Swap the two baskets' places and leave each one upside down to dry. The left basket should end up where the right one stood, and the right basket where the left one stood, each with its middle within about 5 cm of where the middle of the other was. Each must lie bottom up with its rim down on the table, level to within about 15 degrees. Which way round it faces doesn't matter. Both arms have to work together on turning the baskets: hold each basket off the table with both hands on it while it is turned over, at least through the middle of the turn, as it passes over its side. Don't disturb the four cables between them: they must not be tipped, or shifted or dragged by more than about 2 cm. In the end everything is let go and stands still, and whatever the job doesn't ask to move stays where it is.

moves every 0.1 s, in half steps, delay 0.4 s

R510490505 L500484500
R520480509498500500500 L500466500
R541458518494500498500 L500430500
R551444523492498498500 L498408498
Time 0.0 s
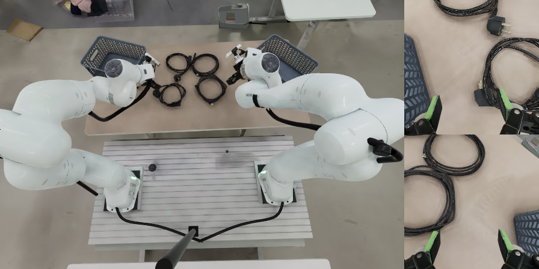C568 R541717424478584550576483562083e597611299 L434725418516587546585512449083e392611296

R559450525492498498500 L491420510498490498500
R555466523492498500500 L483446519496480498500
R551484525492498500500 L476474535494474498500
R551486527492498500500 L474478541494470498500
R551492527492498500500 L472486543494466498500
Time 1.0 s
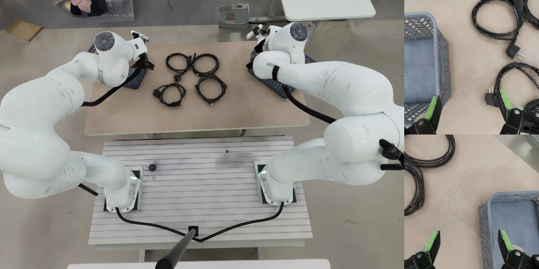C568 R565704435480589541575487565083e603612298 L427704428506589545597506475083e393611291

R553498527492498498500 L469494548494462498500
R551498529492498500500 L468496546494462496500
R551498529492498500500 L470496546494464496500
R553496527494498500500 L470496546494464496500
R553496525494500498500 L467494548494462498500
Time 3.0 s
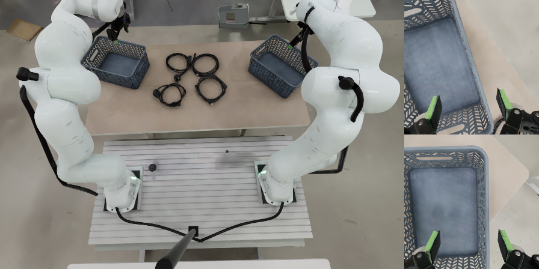C568 R618703459485597518573499569082e599617333 L393701474479597513548499587083e394628346

R510500507498500500500 L493496510498492498500
R514500507 L493498512498490498500
R511500511496498500500 L493500514498490498500
R512498509 L493498512498492500500
R510500507 L495496510498494500500
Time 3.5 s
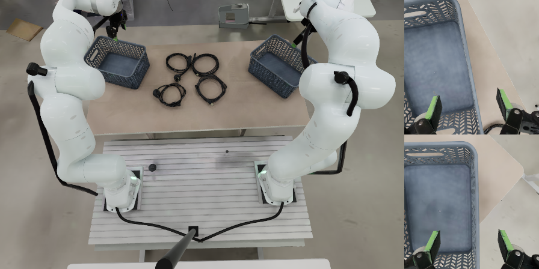C568 R624703461485598516573500568082e599618337 L390701478480598508538500592083e394633352

R504500502 L500498506
R500500500
hold
hold
R500510500494500494487 L502510498498500492488
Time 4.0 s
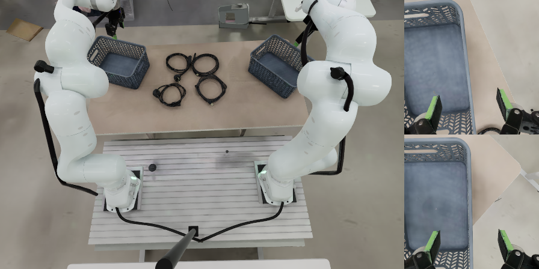C568 R626703463485598515573501569082e599620340 L388701481480598506532501595083e394637356

R500522500489500489487 L502524498495500484488
R500544504483500483469 L498548498493500480470
R502552506485500485478 L498558502493500480479
R504548504487500487480 L504552502495502482480
R502534502491500489487 L502538502497502486489
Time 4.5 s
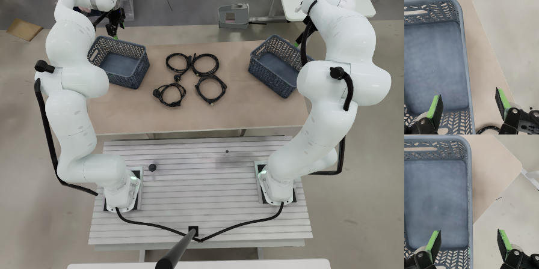C568 R626705462489599511572501569072e598621342 L389703480485599504532501595071e393638357

R502520500492500492495 L500524500499500490500
R500518500496500496475 L502522500500500496475
R502518500500500500475 L504520502500500500475
R502518500500500500477 L502518502500500500478
R500518502500500500487 L500514502500500500488
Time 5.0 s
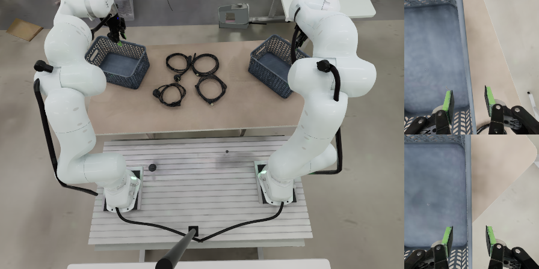C568 R626716463499600500572501569049e595625349 L388715480499600500532501595050e389642360

R498512502500500500495 L498512502
R500512504502500500476 L500512500502500500476
R500514502502500500475 L500514502502500500475
R500514500500500500477 L500514500500500500479
R500508502500500500486 L498506500500500500488
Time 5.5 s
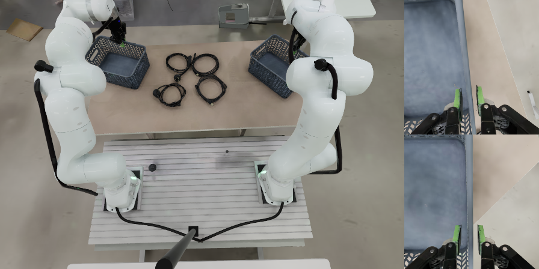C568 R627720463500600499572501569024e595626350 L388719480500600499532501595025e388642361

R500502502500500500492 L500504500500500500493
R500502502500500500492 L500504500500500500493
R500502502500500500492 L500504500500500500493
hold
hold
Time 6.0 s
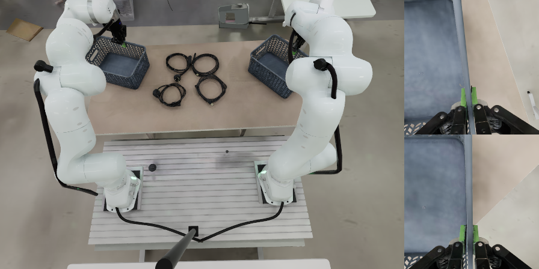C568 R627722463500600499572501569008e595626350 L389721480500600500532500595008e388642360

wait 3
R496486498 L498492498
R492470494 L496482496
R473438487502498500492 L495458484
R455414478504496498492 L495438476
R443424475504494498493 L498444468500498500493
R443446475502494498493 L498464464500496500494
R459466482 L498480468
R455464484502496496493 L496480466500496500494
R447460479504494496493 L496482460500494500494
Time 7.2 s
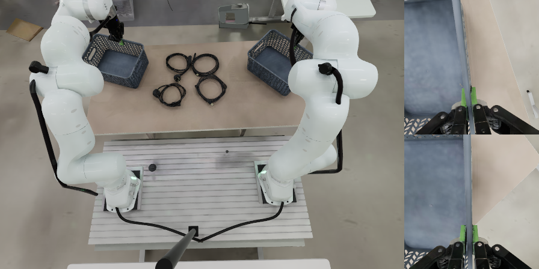C568 R618708461500600502570498572007e594622344 L388712476500600500532500595007e388637356

R439458477504494498493 L496486456500494500494
R441462477504494498493 L496488454502494500494
R445464479504494496493 L494488454500494500494
R439466479504494496493 L496490454500494500494
R439464479504494498493 L494490456500494500494
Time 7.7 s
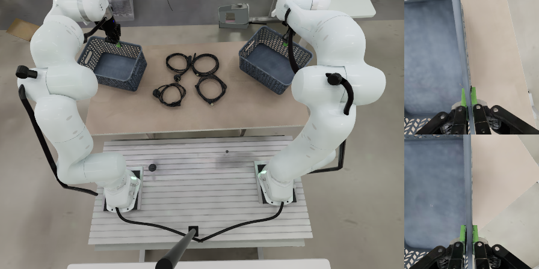C568 R604700457502600505566495575007e594618335 L387710467500600499527501596007e389629347

R443466479504494498493 L496492454502494500494
R443466477504492496493 L495492452502494500494
R459474482504494496493 L498492466
R461474482504496498493 L498492468500496500494
R455470484504496498493 L496494464500494498494
